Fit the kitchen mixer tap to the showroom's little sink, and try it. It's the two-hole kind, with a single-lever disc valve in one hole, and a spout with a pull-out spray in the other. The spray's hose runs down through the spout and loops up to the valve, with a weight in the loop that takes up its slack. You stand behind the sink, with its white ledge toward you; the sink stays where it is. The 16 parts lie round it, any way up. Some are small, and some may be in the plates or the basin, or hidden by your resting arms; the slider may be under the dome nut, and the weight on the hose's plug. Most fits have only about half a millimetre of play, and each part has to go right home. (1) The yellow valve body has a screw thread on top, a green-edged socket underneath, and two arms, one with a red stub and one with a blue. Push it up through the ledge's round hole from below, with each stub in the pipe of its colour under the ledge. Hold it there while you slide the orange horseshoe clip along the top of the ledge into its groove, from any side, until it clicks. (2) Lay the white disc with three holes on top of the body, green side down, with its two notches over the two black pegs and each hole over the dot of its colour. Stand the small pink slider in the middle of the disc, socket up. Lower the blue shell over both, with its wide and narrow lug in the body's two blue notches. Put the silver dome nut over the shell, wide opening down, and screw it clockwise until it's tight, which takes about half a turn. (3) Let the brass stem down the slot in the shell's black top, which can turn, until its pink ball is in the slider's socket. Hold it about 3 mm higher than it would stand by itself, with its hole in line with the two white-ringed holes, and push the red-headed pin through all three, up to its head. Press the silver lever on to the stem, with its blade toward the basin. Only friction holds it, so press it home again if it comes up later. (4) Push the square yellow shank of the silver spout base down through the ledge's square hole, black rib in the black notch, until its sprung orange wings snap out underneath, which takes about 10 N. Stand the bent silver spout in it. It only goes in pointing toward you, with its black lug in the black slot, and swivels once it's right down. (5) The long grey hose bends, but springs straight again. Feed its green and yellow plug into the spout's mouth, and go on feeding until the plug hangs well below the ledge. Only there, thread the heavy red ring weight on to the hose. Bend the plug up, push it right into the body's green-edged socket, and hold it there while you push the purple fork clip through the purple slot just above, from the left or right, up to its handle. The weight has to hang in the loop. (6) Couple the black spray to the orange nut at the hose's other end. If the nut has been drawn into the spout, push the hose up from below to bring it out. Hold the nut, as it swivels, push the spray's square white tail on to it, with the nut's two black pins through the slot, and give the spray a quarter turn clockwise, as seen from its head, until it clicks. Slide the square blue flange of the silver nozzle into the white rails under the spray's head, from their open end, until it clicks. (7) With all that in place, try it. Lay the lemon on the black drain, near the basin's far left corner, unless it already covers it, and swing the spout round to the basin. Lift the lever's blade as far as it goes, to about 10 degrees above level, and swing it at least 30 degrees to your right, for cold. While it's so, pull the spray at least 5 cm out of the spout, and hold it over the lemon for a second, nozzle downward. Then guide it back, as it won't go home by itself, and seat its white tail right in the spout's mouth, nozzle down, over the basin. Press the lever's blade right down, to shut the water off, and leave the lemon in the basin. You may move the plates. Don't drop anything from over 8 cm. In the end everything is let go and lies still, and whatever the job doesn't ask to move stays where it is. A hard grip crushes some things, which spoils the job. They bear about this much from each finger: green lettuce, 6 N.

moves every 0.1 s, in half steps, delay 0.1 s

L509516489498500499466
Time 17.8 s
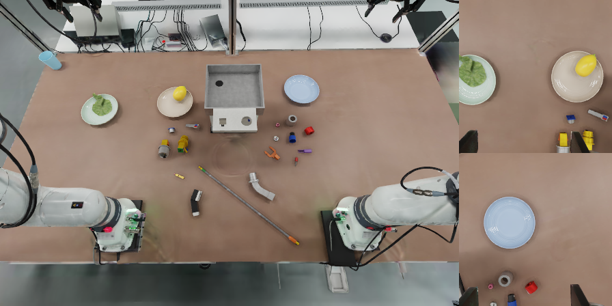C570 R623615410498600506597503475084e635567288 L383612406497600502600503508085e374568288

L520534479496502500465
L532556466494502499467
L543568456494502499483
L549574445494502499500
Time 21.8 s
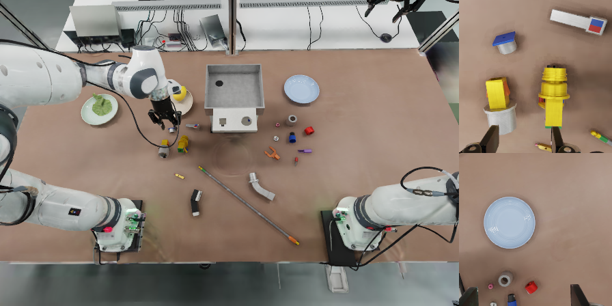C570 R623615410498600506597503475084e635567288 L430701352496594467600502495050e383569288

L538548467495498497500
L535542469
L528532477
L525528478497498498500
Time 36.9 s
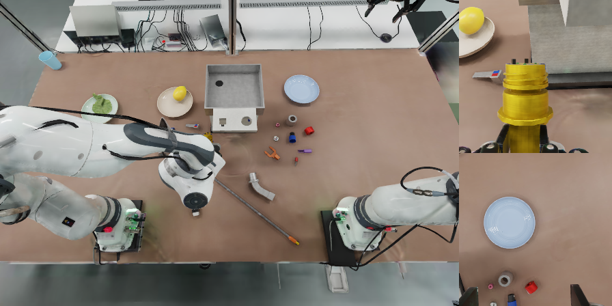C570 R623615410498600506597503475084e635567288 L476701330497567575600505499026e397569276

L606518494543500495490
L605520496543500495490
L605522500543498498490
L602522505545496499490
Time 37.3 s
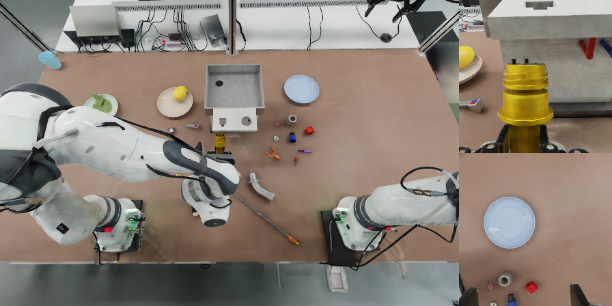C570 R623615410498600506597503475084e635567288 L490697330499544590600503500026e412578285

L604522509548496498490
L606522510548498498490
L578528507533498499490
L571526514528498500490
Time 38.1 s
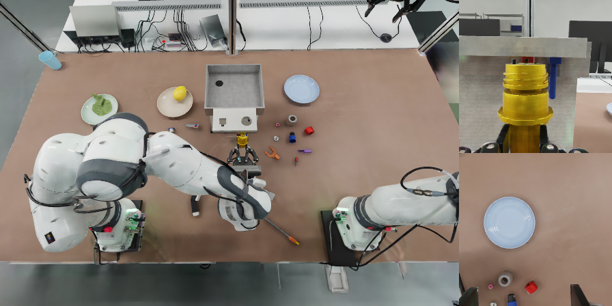C570 R623615410498600506597503475084e635567288 L513694336497505600600498503026e437602287

L523520535508500507490
L516518531505502508490
L513516522503502507490
L511520521503504507490e506520517
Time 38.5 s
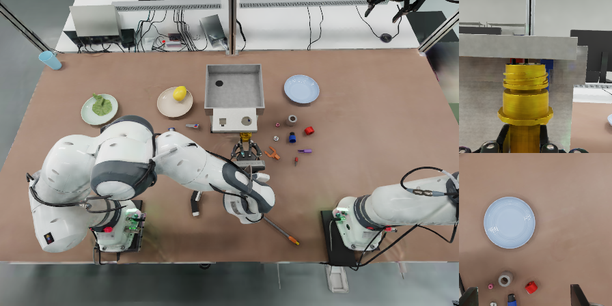C570 R623615410498600506597503475084e635567288 L516694342495500600600498505026e439606288

L511520521500504507490e505520519
L509520520500504507490
L505520519500502507490
L506520517499502506490
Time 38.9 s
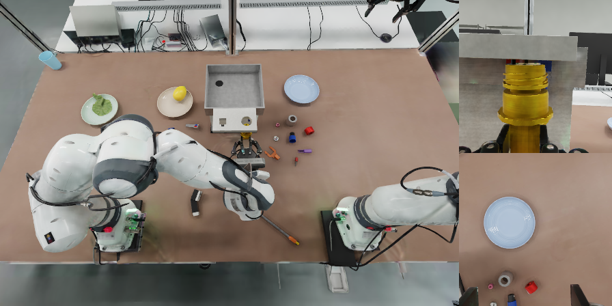C570 R623615410498600506597503475084e635567288 L516694345496499600600497504026e439606289

L507520516498502508490
L508520514498502508490
L509520512498502508490
L507522511498502508490
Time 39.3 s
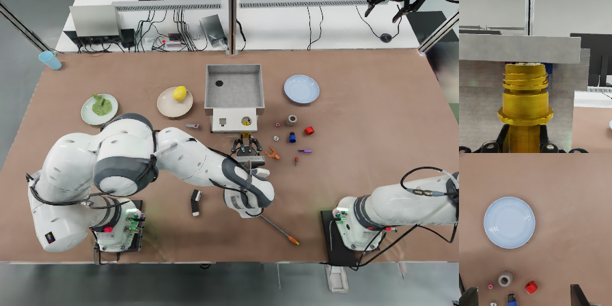C570 R623615410498600506597503475084e635567288 L516693347496498600600497504026e439607290

L508526507498504508490
L506526506498504508490
L507528504498504508490
L505528503498504508490e501518517
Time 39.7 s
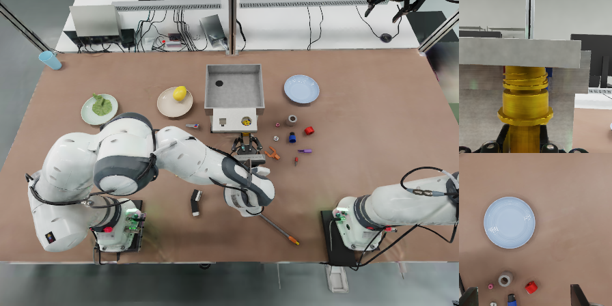C570 R623615410498600506597503475084e635567288 L516693348495498600600497505026e439607290

L506528501498504508490e501518517
L504528500496504507490
L503528499496502507490
L502528497498502508490
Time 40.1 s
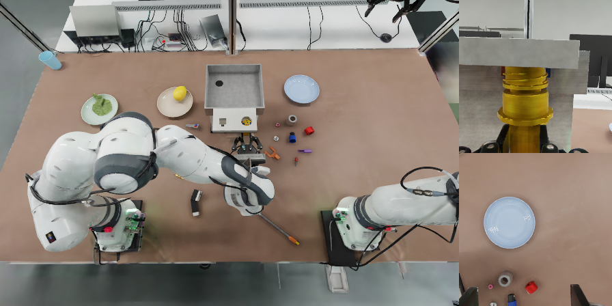C570 R623615410498600506597503475084e635567288 L517692349496498600600497504026e439607291

L502528497498502508490
L503528495498502508490
L503528495498502508490
L503528495498502508490
L502528497498502508490
L502528497498502508490
L501526498499502506490
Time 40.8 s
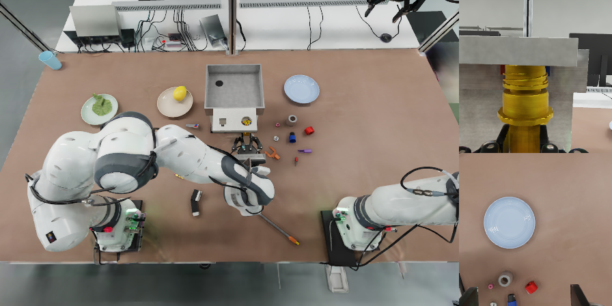C570 R623615410498600506597503475084e635567288 L517693349496498600600498504026e439607291

L503522499
L503518499
L503516499
L503516499
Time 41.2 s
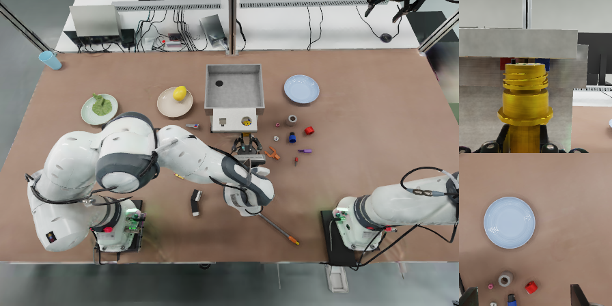C570 R623615410498600506597503475084e635567288 L517694349496498600600499503026e439608292

L503516499
L503516499
L503516499
L500512500
L500506500
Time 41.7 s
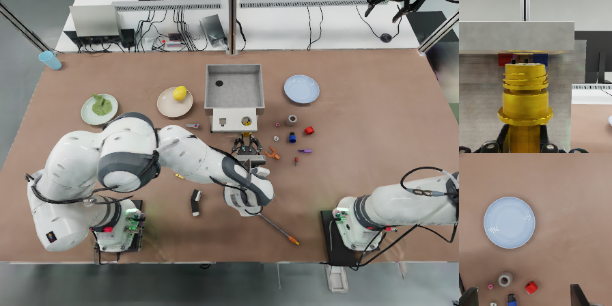C570 R623615410498600506597503475084e635567288 L517696349497498600600500503026e439609292

hold
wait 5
L495498501498502499490
L489496503498504499490
L489496503
